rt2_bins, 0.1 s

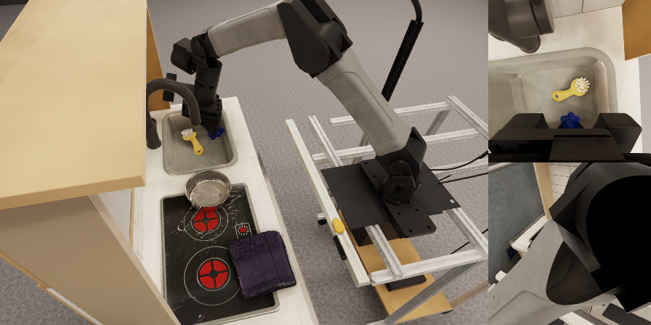R 347 -328 51, 26 3 -96, -12 -99 -7, 28. Camera 396 298 612, -14 -65 -75, -98 21 0

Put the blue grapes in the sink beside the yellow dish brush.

0 128 129 126 128 128 128 255
